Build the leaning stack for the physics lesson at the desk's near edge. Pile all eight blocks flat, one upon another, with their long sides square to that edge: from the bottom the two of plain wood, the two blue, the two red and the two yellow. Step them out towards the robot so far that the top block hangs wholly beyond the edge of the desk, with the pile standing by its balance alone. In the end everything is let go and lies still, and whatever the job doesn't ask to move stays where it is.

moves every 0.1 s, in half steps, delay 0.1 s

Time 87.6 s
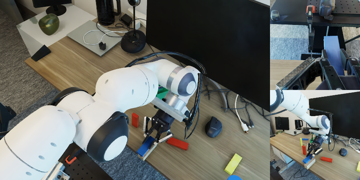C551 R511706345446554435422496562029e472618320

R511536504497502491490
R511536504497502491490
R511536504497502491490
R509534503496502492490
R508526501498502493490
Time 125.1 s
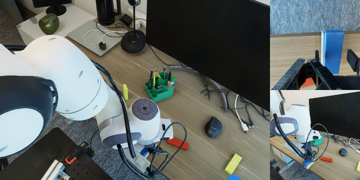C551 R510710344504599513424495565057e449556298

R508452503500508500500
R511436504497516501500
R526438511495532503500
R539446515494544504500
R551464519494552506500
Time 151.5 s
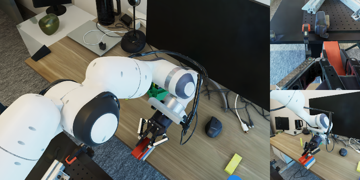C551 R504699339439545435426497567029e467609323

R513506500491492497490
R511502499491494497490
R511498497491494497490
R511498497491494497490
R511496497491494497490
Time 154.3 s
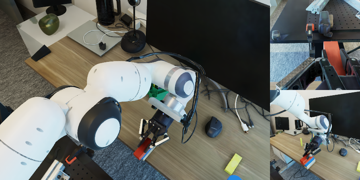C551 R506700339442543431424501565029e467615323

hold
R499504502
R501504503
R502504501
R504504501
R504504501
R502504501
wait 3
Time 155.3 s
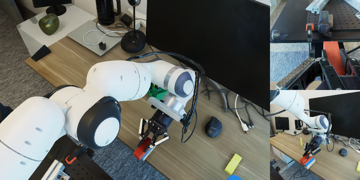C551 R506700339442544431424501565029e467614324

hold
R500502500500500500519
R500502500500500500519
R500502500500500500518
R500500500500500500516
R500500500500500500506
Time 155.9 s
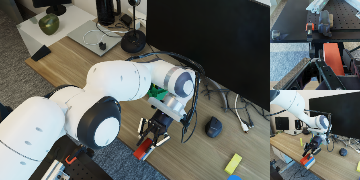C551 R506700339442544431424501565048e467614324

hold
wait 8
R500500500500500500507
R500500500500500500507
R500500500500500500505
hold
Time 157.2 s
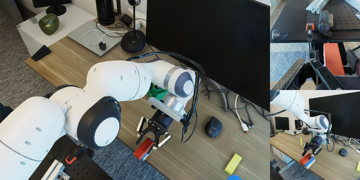C551 R506700339442544431424501565054e467614324

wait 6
R500486500500500500506
R500472500502500501506
R517454499504500499500
R532440498508502496500
R572444492518502489500
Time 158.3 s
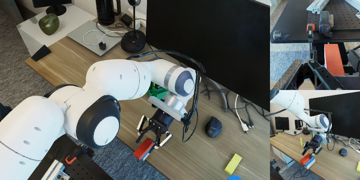C551 R509696339443546432424502565060e468611322

R607452489527502482500
R633472485536502474500
R647486483542502470500
R645498483545502466500
R636504484545502466500
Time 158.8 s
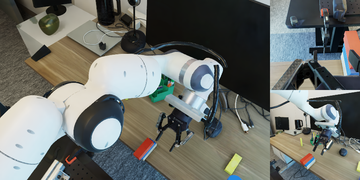C551 R532693338453568444425503566060e471604318

R624508488545502466500
R614510491547500467500
R610512492547500467500
R608512491547500467500
R609516490547500467500
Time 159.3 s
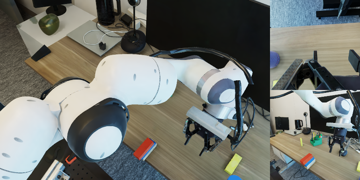C551 R558696336473590467426503567060e474595310

R609518490547500467500
R614524491547500467500
R618530493547500467500
R621538496544498468500
R623544498542496470500
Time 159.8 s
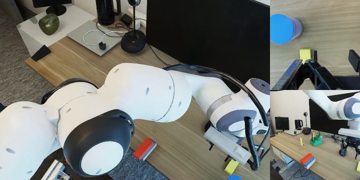C551 R584701333499600496429502570060e479593303

R609550502533496475500
R597558507527496482500
R573556514518494489500
R556552521511494493500
R539542521508494496500
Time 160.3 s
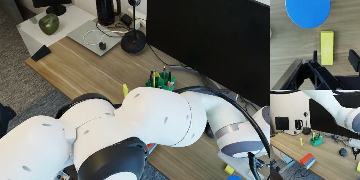C551 R596709330508599507429501571060e484598298

R528534524507494498500
R522522522506494500500
R520514517506494500500
R516508514504496499500
R515508513504496499500
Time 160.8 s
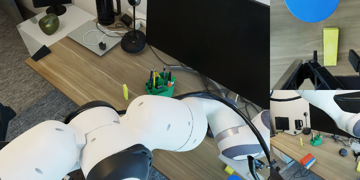C551 R598712331509599508429501570060e486603297

R513508513504496499500
R511508512504496499500
R511506510504496501500
R511502506
R507498504
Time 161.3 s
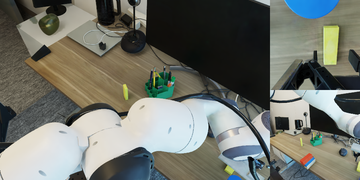C551 R599714333509599510428500570060e486605297

hold
R496496501
R494496500
R494498498
R494500498
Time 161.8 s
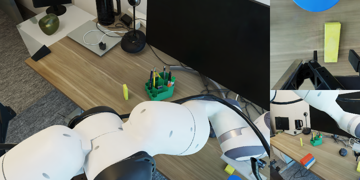C551 R600713333509599510428499569060e487607296

R497500497
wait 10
R496510499
R496520499
R496534501
R499546502
R501546504
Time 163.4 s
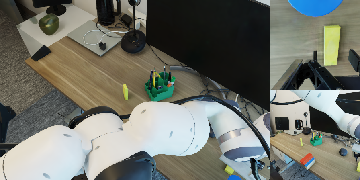C551 R598716332507599509427499569060e487608296

R506542506
R513532511502500494500
R519524513504500493500
R521514513504500493500
R522510511504500493500
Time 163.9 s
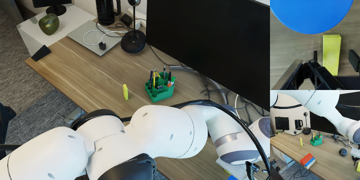C551 R597722332506599508427498569060e487610297

R522506511504500493500
R520506511504500493500
R520506511504500493500
R520506511504500493500
R516506508504500495460
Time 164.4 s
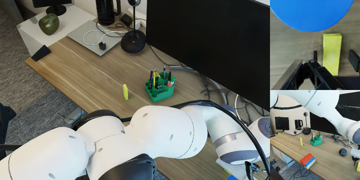C551 R598722332507599509427499569060e488611296

R513506506503500497460
R508504503503500499460
R504500501501500498467
R501498503500500500477
R497498501500500500483
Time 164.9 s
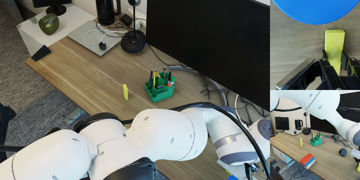C551 R600722333509599510427500569029e488613296

R497498501500500500483
R496498501499500502483
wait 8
R497486501
R499474502
R496464518
R489456532
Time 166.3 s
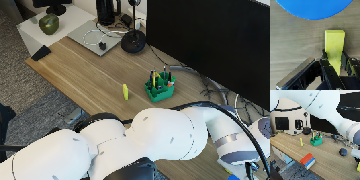C551 R600721334509599511427499568029e487612297

R461452536
R436452534
R435462519
R420464505
R410464493
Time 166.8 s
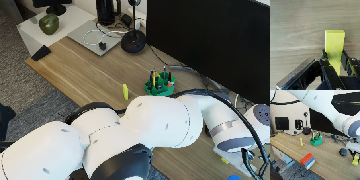C551 R593715343507599511425498567029e484604300

R403464489499504497490
R391462487
R384460487
R378458487
R403466483
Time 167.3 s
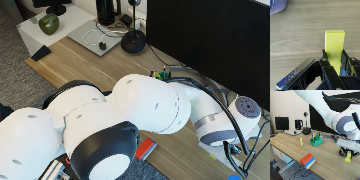C551 R579710345508599510425499566029e477589303

R401466482
R399466479501504498490
R391466481
R411470483
R407468482
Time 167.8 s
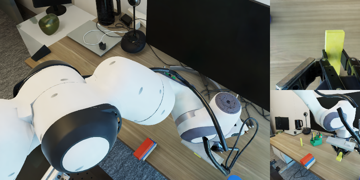C551 R563706345506599510424498565029e469576303

R403468481501504496490
R393466479501504496490
R413470482501504496490
R409468483501506496490
R406468479501506496490
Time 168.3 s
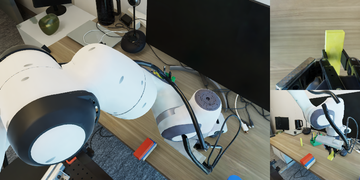C551 R550703345506599510424498565029e461568302

R396468478499504496490
R414472480500504494490
R410472479500504494490
R407470476502504494490
R397470472
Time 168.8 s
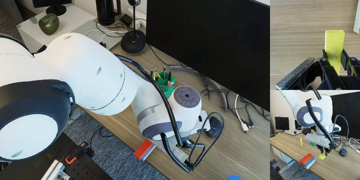C551 R536701345506599510424498565029e454560299

R418472475
R414472474
R410472472499502496490
R404474471
R422476474
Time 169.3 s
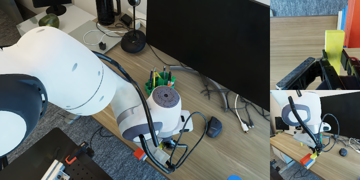C551 R519698343506599510424498565029e446554295

R428478474502500494490
R437482473502502494490
R442484470502502494490
R447486474500502494490
R459486478502502494490
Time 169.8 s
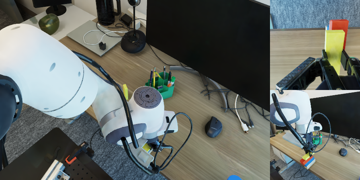C551 R510697341505599510424498564029e441550292

R467490479502502494490
R473496479502502494490
R477500480502502494490
R478502482502502494490
R482500486502502494490
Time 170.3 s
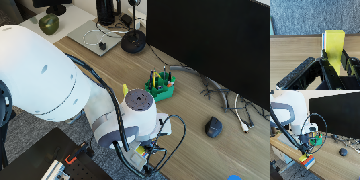C551 R507698339506599509423498564029e440549291

R487502489502502494490
R488504492504502495490
R491504495504502495490
R491502495504502495490
R496500492504504495490
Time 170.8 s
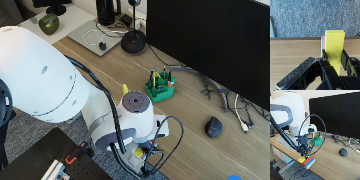C551 R505699339506599509423499564029e440549291

R497500491504504495490
R499500491504504495490
R497500491504504495490
R496500492
R496498494
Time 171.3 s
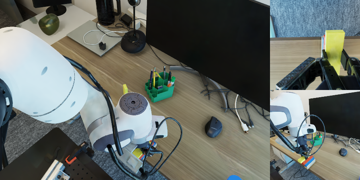C551 R505700338508599510424500565029e440549291

R497496497
R497496497
R497496497
R498496499
R499496502
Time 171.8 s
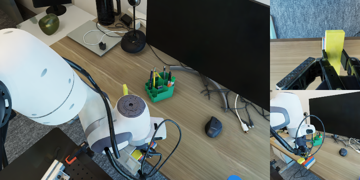C551 R505700337509599510424500566029e440549291

R501496504
R501498503
hold
hold
hold
R500500500497500501519
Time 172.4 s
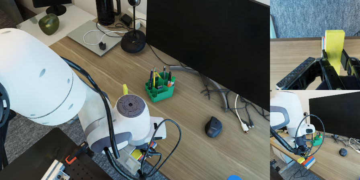C551 R505699337509599511424500565029e439549290

R500500500497500501519
R500500500497500501518
R500500500497500501509
hold
hold
